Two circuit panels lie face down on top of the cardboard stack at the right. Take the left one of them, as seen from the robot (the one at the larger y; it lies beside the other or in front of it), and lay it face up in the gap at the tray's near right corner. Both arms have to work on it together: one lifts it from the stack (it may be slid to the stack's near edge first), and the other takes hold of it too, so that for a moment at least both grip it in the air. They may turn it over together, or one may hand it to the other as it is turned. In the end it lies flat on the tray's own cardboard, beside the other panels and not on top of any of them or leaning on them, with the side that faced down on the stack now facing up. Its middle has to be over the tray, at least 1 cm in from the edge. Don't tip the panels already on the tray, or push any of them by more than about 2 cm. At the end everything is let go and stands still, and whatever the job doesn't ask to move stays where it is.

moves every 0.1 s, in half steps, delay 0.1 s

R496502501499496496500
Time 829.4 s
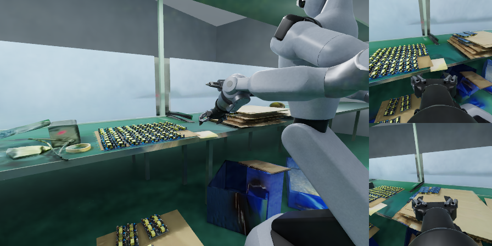C511 R647508574428527564567501575090e741516451 L529544464479558579596499526090e605495338

R491502505497492491500
R480502513497486483500e562448583
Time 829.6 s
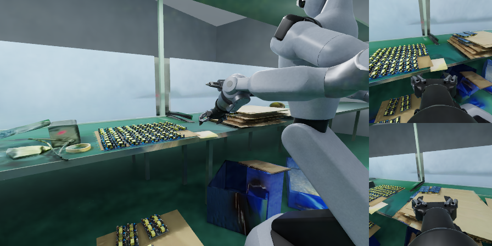C511 R646508574427530562565499576090e744514455 L529544464479558579596499526090e605495338

R471506520494480477500e577424616
R460516522492474472500
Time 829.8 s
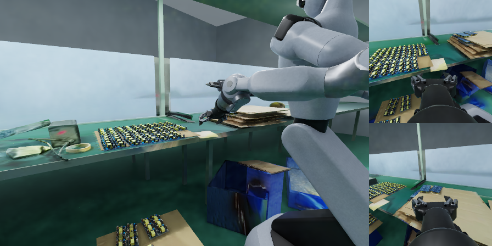C511 R643508576426537556559496581090e750508466 L529544464479558579596499526090e605495338

R453516531492474472500
R446514536492476472500e535382664
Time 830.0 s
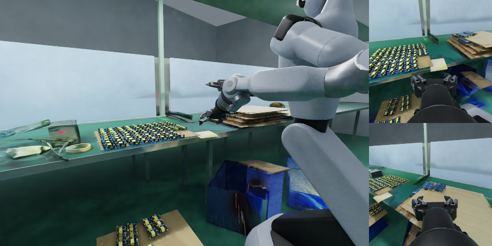C511 R638510578425546547550493586090e755499481 L529544464479558579596499526090e605495338

R443516537492476472500e524346666
R466514525495486481500
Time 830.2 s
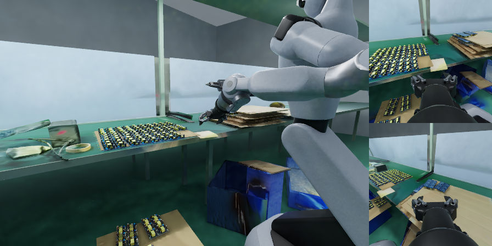C511 R631511581425554539541492591090e757487496 L529544464479558579596499526090e605495338

R469516529495488481500
R451518529493482479500e454204632
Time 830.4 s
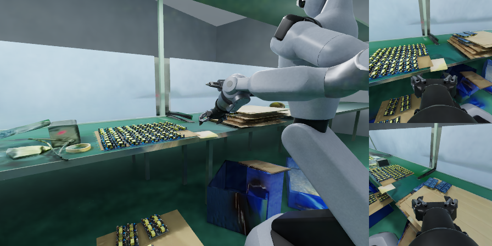C511 R629512583426557536538491592090e757475505 L529544464479558579596499526090e605495338

R468512537497486479500e438212608
R468528537496486475500e394272594
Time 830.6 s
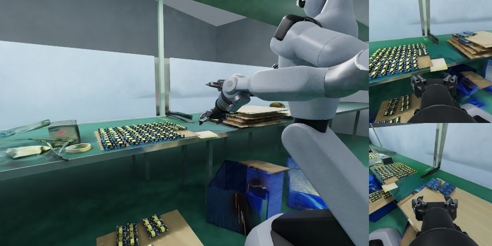C511 R623511586428562530531491595090e751446519 L529544464479558579596499526090e605495338

R454532537494482475500
R452518535495484479500
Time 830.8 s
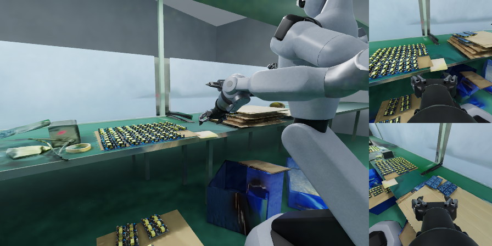C511 R618514589432569523523491597090e740428527 L529544464479558579596499526090e605495338

R453516539495486481500
R445516540495484481500
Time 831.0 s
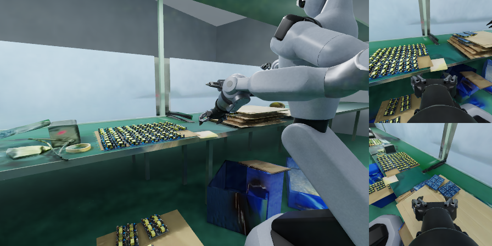C511 R614516591435573519519491598090e731422532 L529544464479558579596499526090e605495338

R443512541497484481500
R445512542497484481500
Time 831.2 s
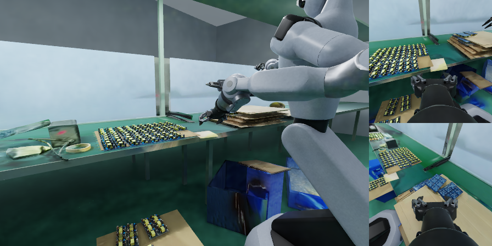C511 R607518595440579512510492599090e716417539 L529544464479558579596499526090e605495338

R444512546497486481500
R440512547497486481500
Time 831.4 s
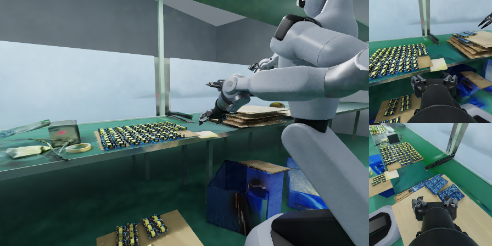C511 R603519598444582509505493600090e707415542 L529544464479558579596499526090e605495338

R463506530498492489500
R469506529499494492500e442516519
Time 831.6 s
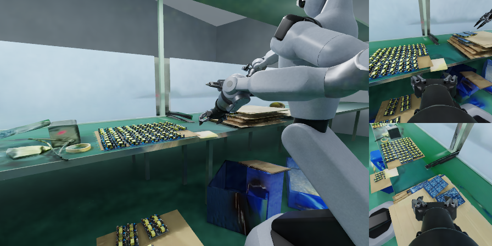C511 R597520601448585505500495600090e697415545 L529544464479558579596499526090e605495338

R469510527498492489500
R457506526498490489500
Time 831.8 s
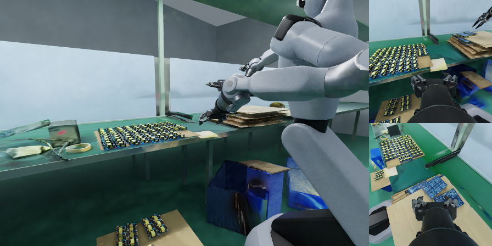C511 R595521603451587502497496600090e691416547 L529544464479558579596499526090e605495338

R469504527499492492500
R478504525499494494500
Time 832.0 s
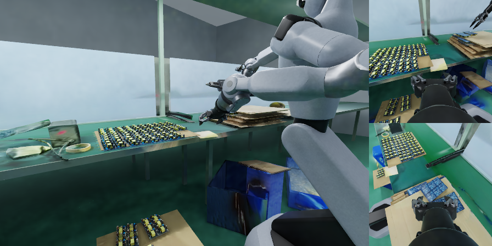C511 R590521606454589499493497600090e682418549 L529544464479558579596499526090e605495338

R483504518
R484502514501498496500
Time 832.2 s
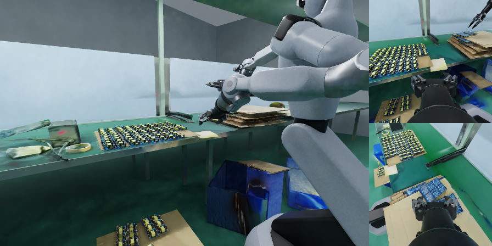C511 R589522608456590498491498600090e678420549 L529544464479558579596499526090e605495338

R486502510501496496500
R486502510501496496500
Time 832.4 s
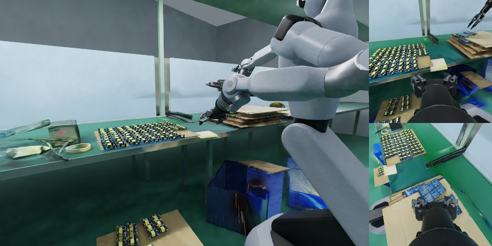C511 R588522608457590498490498600090e676421550 L529544464479558579596499526090e605495338

R488504510499498496500
R488504510499498496500
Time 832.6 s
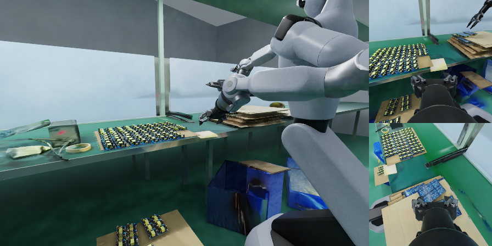C511 R586522609458591496489499599090e672422550 L529544464479558579596499526090e605495338

R492502509
R497500506
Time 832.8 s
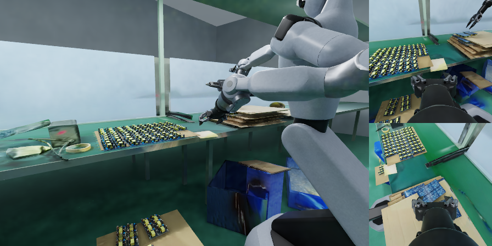C511 R585523610459591496488499599090e671423550 L529544464479558579596499526090e605495338

hold
hold
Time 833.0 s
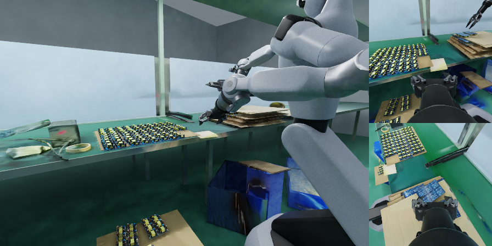C511 R585522610459591496488499599090e670423550 L529544464479558579596499526090e605495338

hold
R488506500
R476510498
R450518494
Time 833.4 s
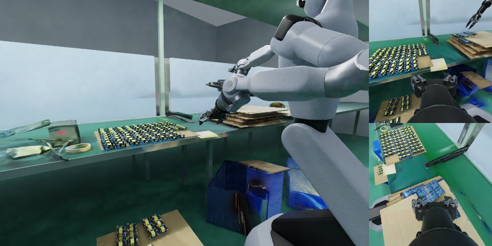C511 R584523610460591496489499599090e669424550 L529544464479558579596499526090e605495338

R434520493
R444516493
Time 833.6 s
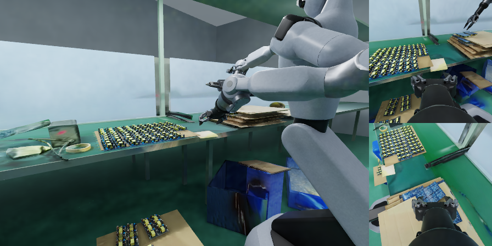C511 R576526609460592496488499599090e663427550 L529544464479558579596499526090e605495338

R448518496
R439522498
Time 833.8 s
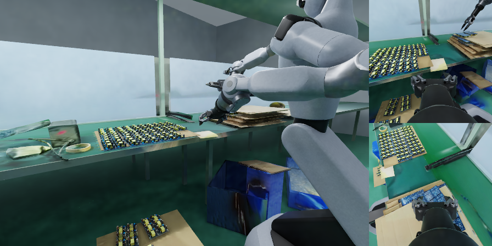C511 R572527609460591496489499599090e659430550 L529544464479558579596499526090e605495338

R446520493
R466526497
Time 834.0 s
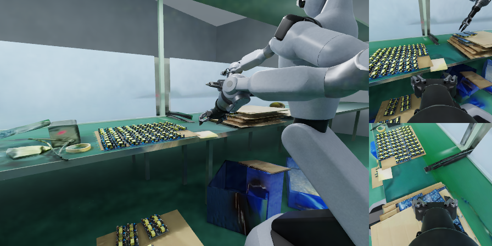C511 R567530608460592496488499599090e655432550 L529544464479558579596499526090e605495338

R475532502
R486542498
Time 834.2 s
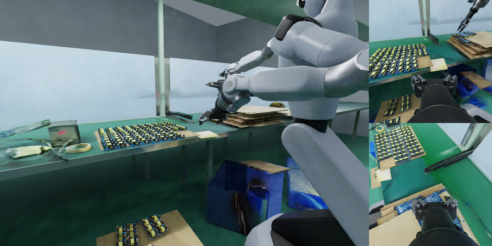C511 R564532608460591496488499599090e653435550 L529544464479558579596499526090e605495338

R496540497
R512524498
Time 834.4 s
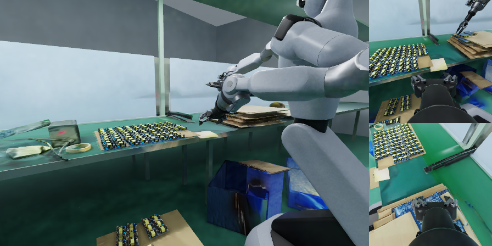C511 R563538607460592496488499599090e651438550 L529544464479558579596499526090e605495338

R519512493
R532502477e557476511
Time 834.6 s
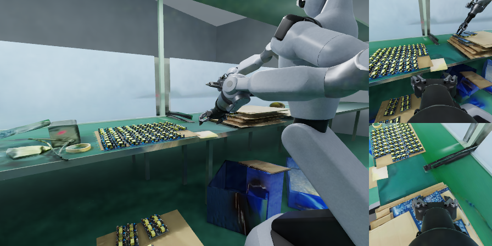C511 R565539607460592497489499599090e653438551 L529544464479558579596499526090e605495338

R543496460500504500500e575462512
R550496443498506500500
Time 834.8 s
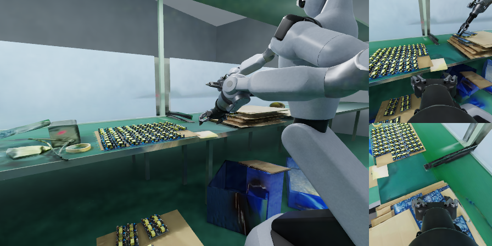C511 R569539606460591498490498599090e658435552 L529544464479558579596499526090e605495338

R547498433496504499500
R533500445
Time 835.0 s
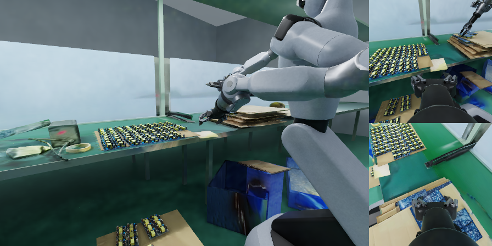C511 R574539602460592499492497600090e666431552 L529544464479558579596499526090e605495338

R533500445498502502500
R542500440498504502500
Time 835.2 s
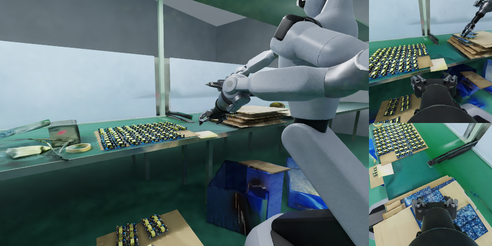C511 R577539597460591499493498600090e672428552 L529544464479558579596499526090e605495338

R537500445e536462488
R535500445498502500500e527460484
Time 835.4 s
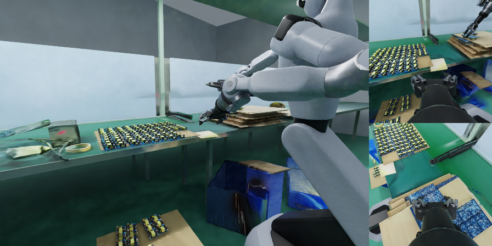C511 R581539592459591500495498600090e677425551 L529544464479558579596499526090e605495338

R545502444
R540504450498502498500
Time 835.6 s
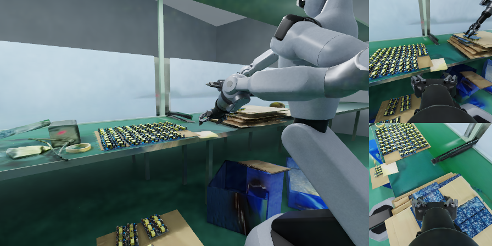C511 R585538587459591501496497600090e681420550 L529544464479558579596499526090e605495338

R541504448496506497500
R548502443498508500500
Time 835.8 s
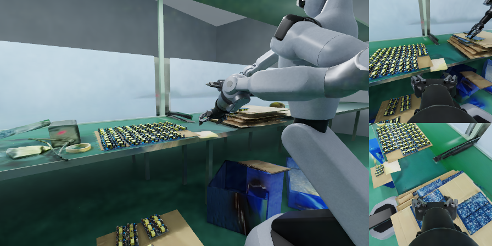C511 R588538584459591501498497600090e685419549 L529544464479558579596499526090e605495338

R543504448e533472483
R541504446496504499500e526468480
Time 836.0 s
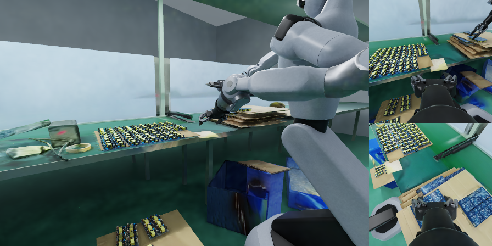C511 R592538579459591502500498600090e690417548 L529544464479558579596499526090e605495338

R547500447498506498500
R540500452
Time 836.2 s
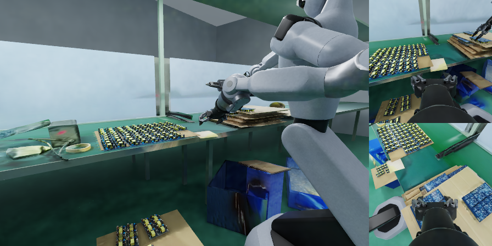C511 R596538575459591503502498600090e692414546 L529544464479558579596499526090e605495338

R538504449498504500500
R540504452498506500500
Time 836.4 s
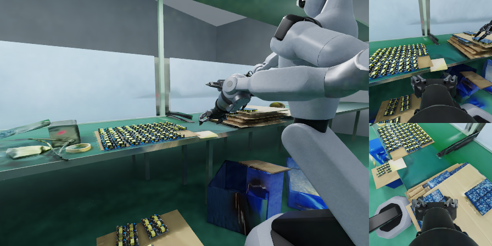C511 R600538570459591504504497600090e698413544 L529544464479558579596499526090e605495338

R538504449e521476481
R529504460496502499500e507474481
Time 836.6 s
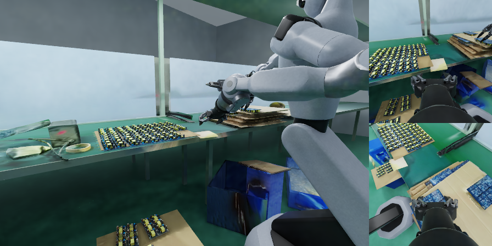C511 R604538566459591504506498600090e700411542 L529544464479558579596499526090e605495338

R525502470
R517502480
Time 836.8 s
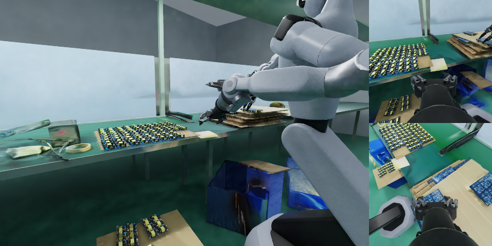C511 R606538563459591504506498600090e701409541 L529544464479558579596499526090e605495338

R508500487
R503498494e489484492
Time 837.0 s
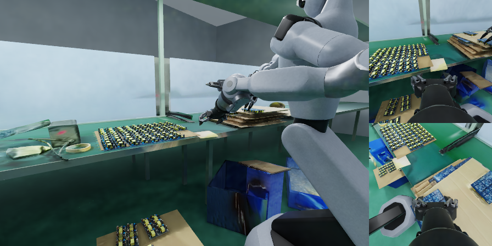C511 R607538562459591504506499600090e701409540 L529544464479558579596499526090e605495338

R503478494e493474483
R503460496
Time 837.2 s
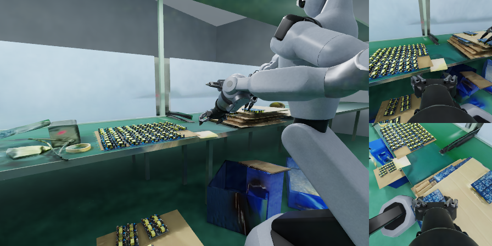C511 R607537562459591503507499600090e701407540 L529544464479558579596499526090e605495338

R500470500
R500490500
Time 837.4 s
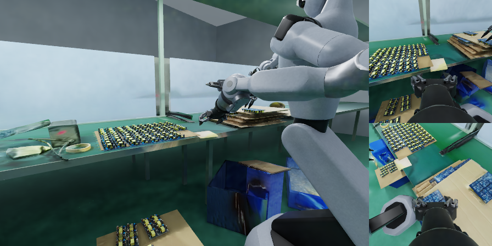C511 R607533562459591503506499600090e701405538 L529544464479558579596499526090e605495338

hold
hold
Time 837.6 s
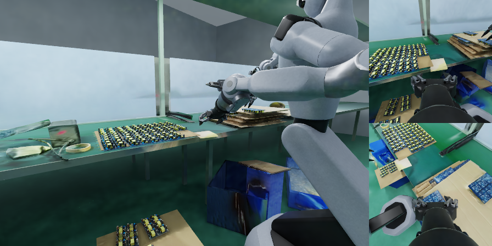C511 R607533562459591503506499600090e701404537 L529544464479558579596499526090e605495338

hold
hold
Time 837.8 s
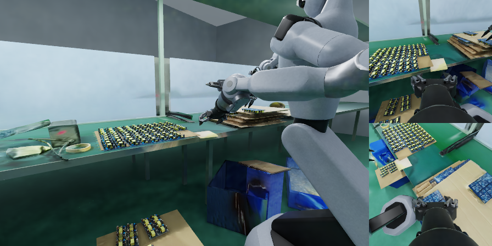C511 R607533562459591503506499600090e702404537 L529544464479558579596499526090e605495338

hold
R500496500497504504500
R500490498493508505500
R500484498486512512500
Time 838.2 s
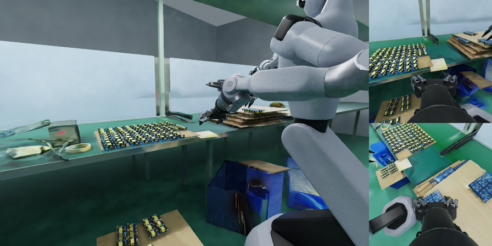C511 R607532561458591503508501600090e703405537 L529544464479558579596499526090e605495338

R500478500479514517500
R503482505476518521492e541518496
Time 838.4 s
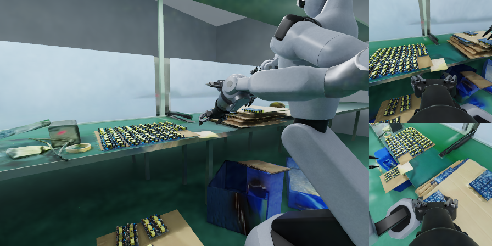C511 R608530560453588497513511599090e708407537 L529544464479558579596499526090e605495338

R503484505476520521492e541520496
R508490501474520520485
